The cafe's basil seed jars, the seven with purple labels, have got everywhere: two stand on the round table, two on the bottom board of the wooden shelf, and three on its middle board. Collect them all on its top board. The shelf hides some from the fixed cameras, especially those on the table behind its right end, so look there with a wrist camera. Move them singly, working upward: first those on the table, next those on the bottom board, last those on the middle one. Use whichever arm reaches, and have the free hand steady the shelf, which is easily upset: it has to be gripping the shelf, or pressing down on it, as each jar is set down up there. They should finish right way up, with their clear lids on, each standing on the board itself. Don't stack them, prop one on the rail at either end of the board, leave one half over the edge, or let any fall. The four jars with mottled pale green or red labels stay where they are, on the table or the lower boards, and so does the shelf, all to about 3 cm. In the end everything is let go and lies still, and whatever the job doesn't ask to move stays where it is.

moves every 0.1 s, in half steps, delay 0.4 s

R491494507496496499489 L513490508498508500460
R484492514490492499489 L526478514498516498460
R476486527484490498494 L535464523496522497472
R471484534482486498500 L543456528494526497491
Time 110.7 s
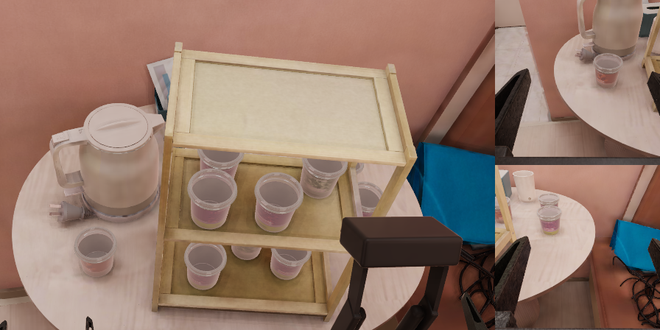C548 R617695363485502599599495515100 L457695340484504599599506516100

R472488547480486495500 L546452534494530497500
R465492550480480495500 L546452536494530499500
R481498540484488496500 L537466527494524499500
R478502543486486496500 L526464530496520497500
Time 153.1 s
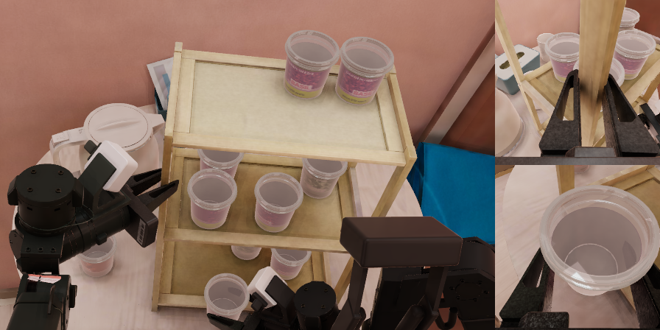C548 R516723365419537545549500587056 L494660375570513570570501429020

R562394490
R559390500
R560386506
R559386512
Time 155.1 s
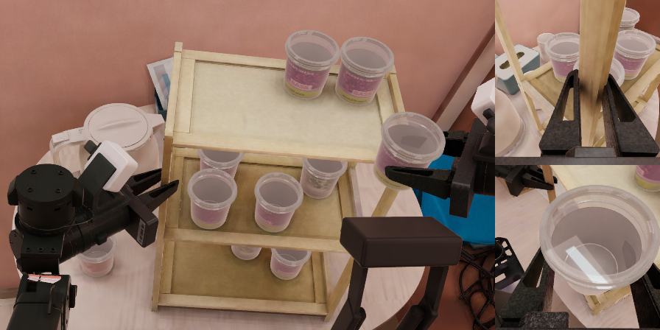C548 R555626366417535544547500588056 L494660375570513570570501429020

R487516535498506498500
R491514525
R489510519
R488508517
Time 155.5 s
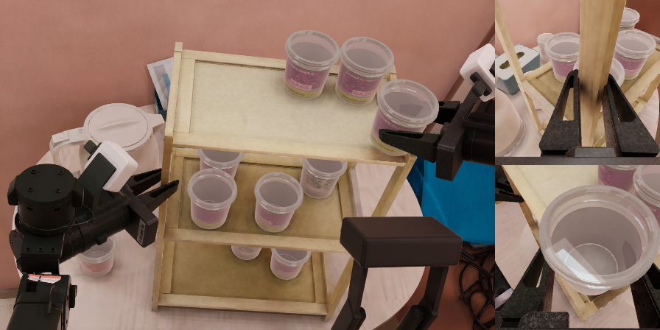C548 R555626377422536551555500584056 L494660375570513570570501429020

R486508514
R488508513
R488508513
R488508513
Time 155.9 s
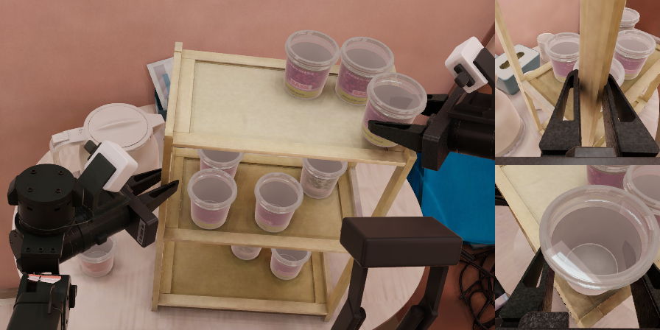C548 R554628382423536553556500583056 L494660375570513570570501429020

R491508509500502498500
R493506505
R496502501
hold
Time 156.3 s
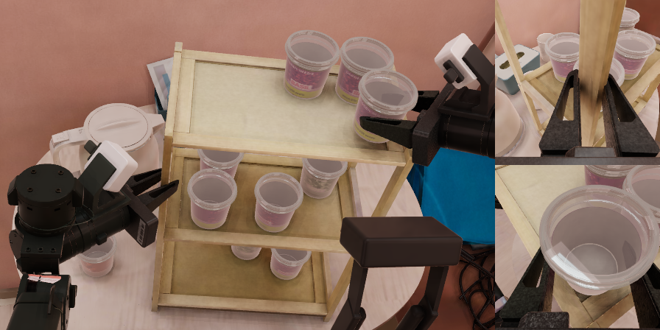C548 R552628384423536553557500583056 L494660375570513570570501429020

hold
R498504502
R498504502
hold
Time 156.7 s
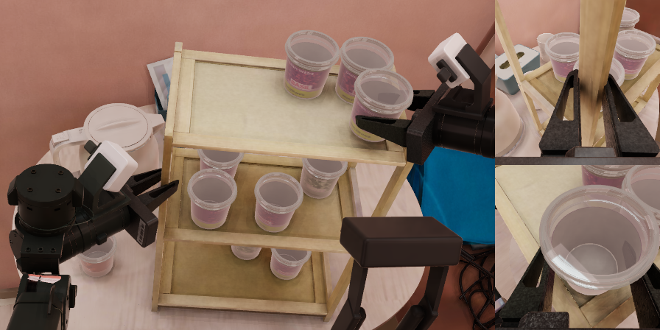C548 R551629385424537554557499582056 L494660375570513570570501429020

R498506502
R496512503
R496514503
R498508502
R500502500
R500504500
R500508500
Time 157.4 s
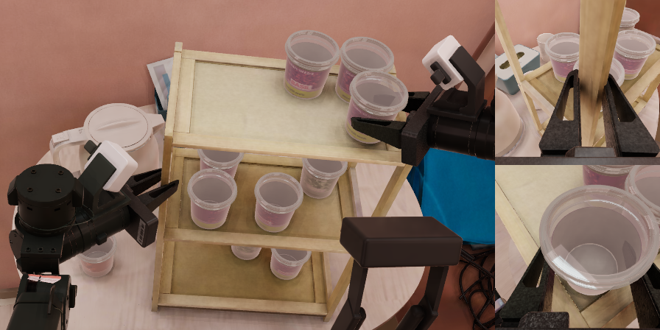C548 R550631385424537554557499582056 L494660375570513570570501429020

R500506500500500500514
R502504500500500500512
R500502500498500500507
hold
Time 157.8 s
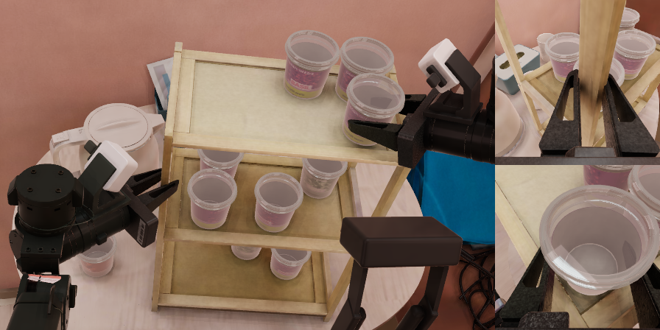C548 R550632385424537554557499582056 L494660375570513570570501429020

hold
hold
hold
hold
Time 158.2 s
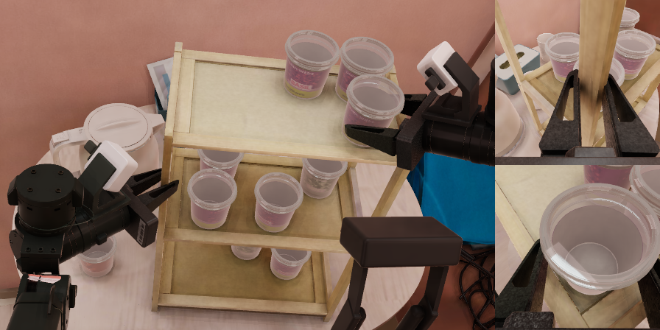C548 R550633385424537554557499582068 L494660375570513570570501429020

R515500490
R529498480
R547496468502498502500 L500500500500500500525
R556494461 L498500500500500500525
R559510464503498504500 L488504482500498500539
R557522467507496509500 L476506469500496500525
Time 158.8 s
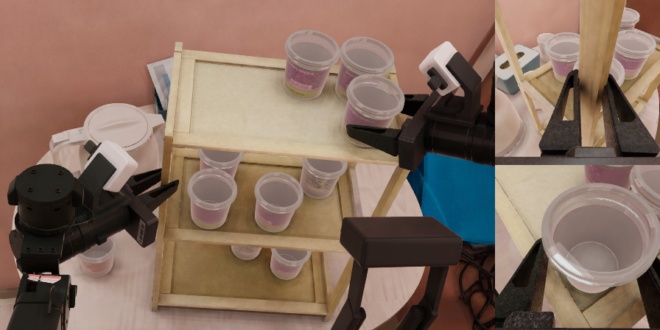C548 R551632384424537553557499582068 L494660375570513570570501429020

R552542473507496509500 L479520449498492502513
R545554478507496509500 L486532440496490503500
R530542488503498506500 L494526455497492504500
R523542491503498506494 L505534464497492504500
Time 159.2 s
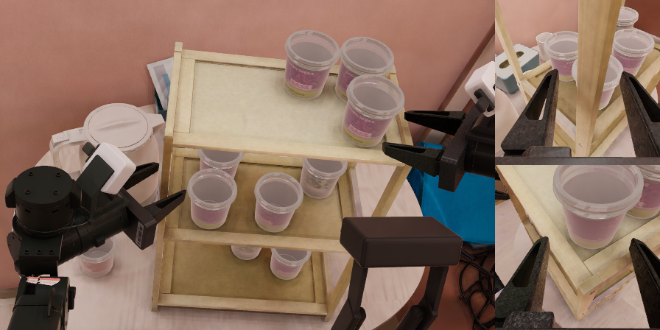C548 R561632377421533552555500584068 L493660374571513570570500429059

R519544491507496509494 L513550461493492505500
R524550489505498507500 L520550454493496505500
R519556491505498507500 L525550465493498505500
R517560492507498509500 L532556474491500507500
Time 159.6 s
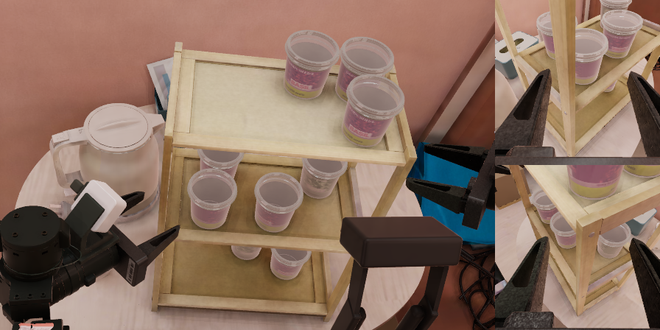C548 R568640373417526550552500586066 L491665364566516573574501433065

R511564495505498507500 L539560481489504507500
R504562501503500506500 L542556486489506507500
R491548507 L547554492489502507500
R483544510 L555554497489502509500
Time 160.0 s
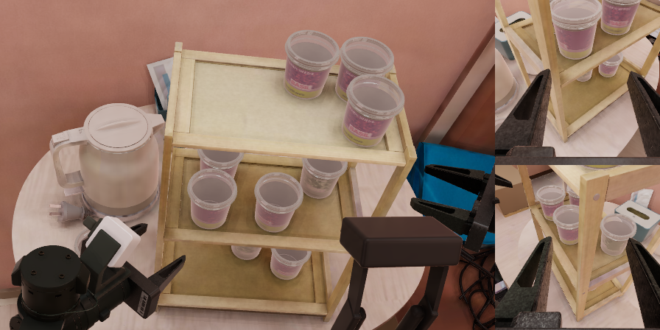C548 R571648370414518547548499588062 L494675358560522577578501438065

R485524504 L564554501489502509500
R494510501 L564554507489498509500
L560550506489498507500
L555548511491496507500
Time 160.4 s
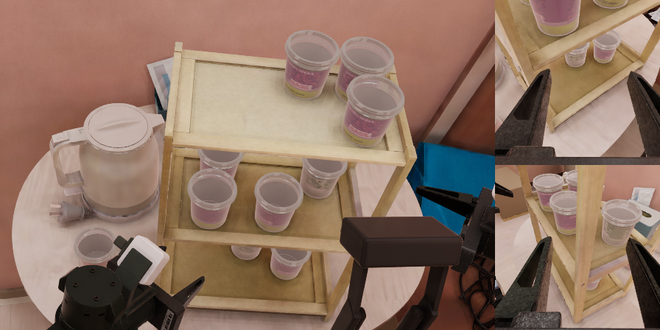C548 R571658371413513548548498588062 L502685358558529576579500439065

L554550517495494505500
L550548517495494505500
L546554518496492503500
L545552522498490502500
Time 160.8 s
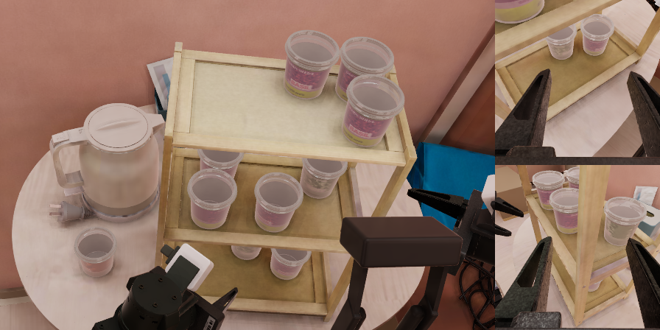C548 R570660371413514547548499588062 L512693359555536575581499441065

L542550520498492502500
L537552523500492502500
L538552529502488500500
L535552527500490500500
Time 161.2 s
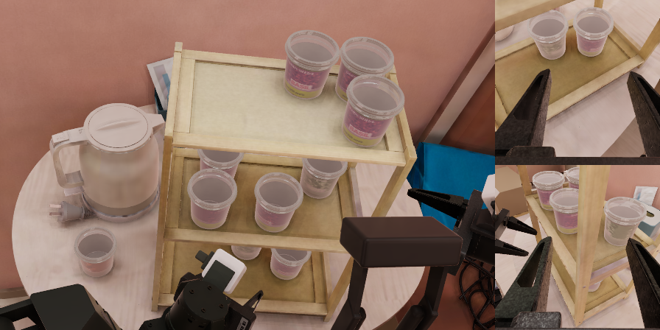C548 R570660371413513547548499588062 L523703364549539578585499447065

L534550531502490498500
L531544537504488497500
L526542530502490500500
L520530529502492498500
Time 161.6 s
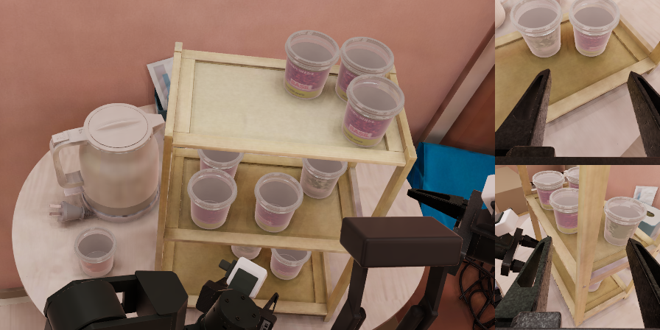C548 R570660371413514547548499588062 L530714369543540581588501453065

L518518529504492497500
L514516528504492499500
L511516524502492498500
L506508515
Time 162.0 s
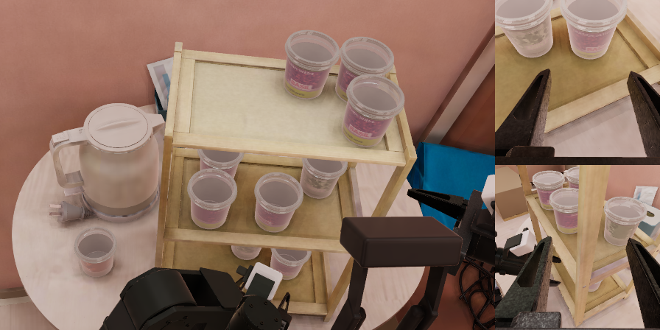C548 R570660371413514547548499588062 L536722374538539584591501458065

L504504513
L504502515502496498500
L506504519
L506506517502494500500
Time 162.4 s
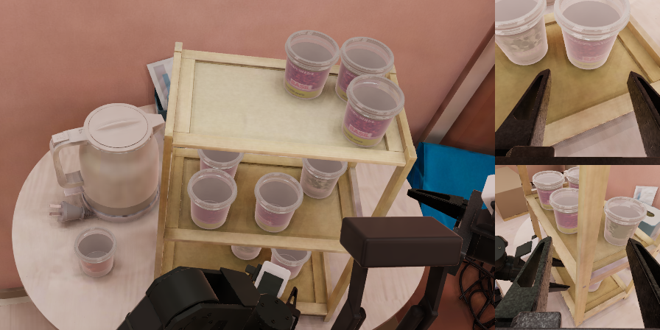C548 R570660371413514547548499588062 L539725378535536586592500462065

L504504517502494500500
L504504513
L501504508
L497502506
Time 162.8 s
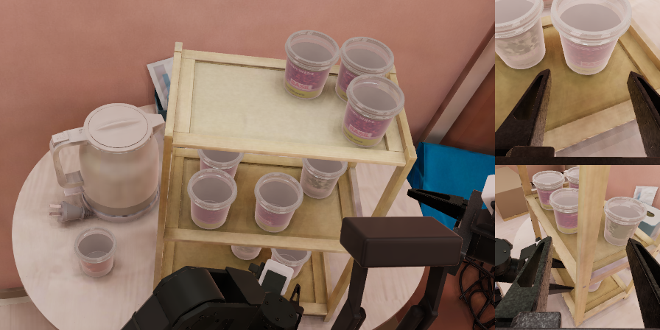C548 R570660371413514547548499588062 L540726380535535587593500463065

L497502506
L497502506
L497500504
L496500503
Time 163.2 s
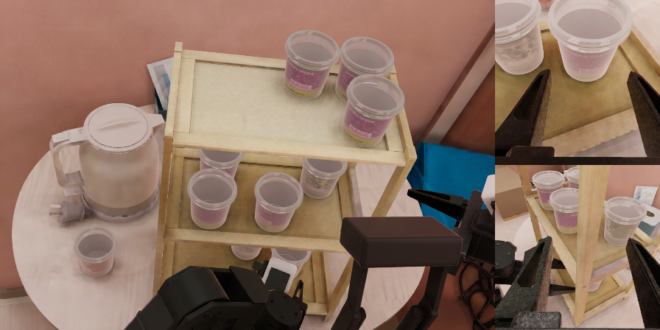C548 R570660371413514547548499588062 L542726382533534588594500465065

L497500504
L497500504
L497500504
L497500504
L497500504
L497500504
L497500504
L497500504
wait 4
R485502506500498500494 L504502513
R472502512500498500494 L511506526
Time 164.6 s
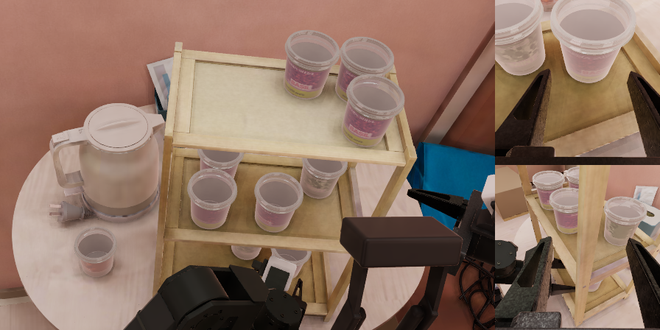C548 R570660371413514547548499588062 L541727382532534588594500466065

R466506514498498500489 L514508534
R468504512498500500492 L516508534
R481502506 L509502521
R485502504500498500493 L508502519
R487500506502500500493 L509504521
R487500506 L507504521
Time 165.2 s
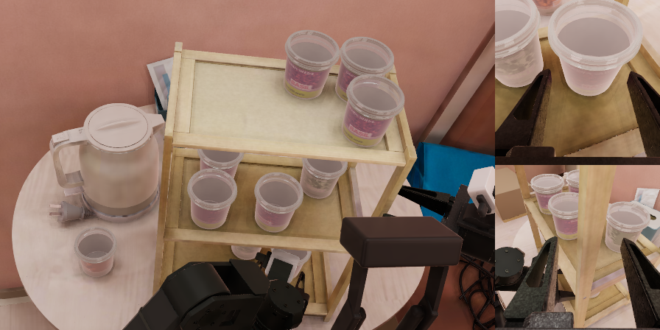C548 R565661374413513548548499588051 L543728387532534588594500466065

R490502503500498500492 L506502517
R492500503500498500492 L506502515
R496500503 L505502511
L501502504500500500483
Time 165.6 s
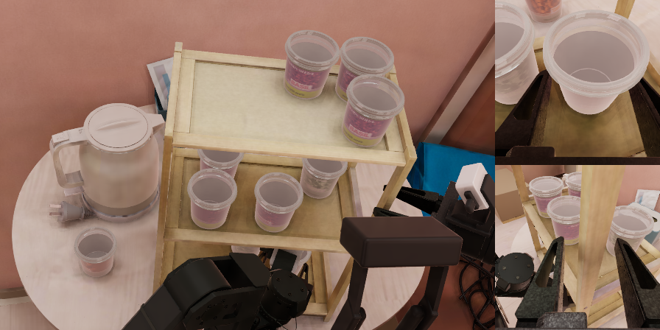C548 R563661375413513548548499588043 L545728391532534588594500466065

L500502500500500500483
L500502498500500500490
L500502498500500500492
L500502498500500500492
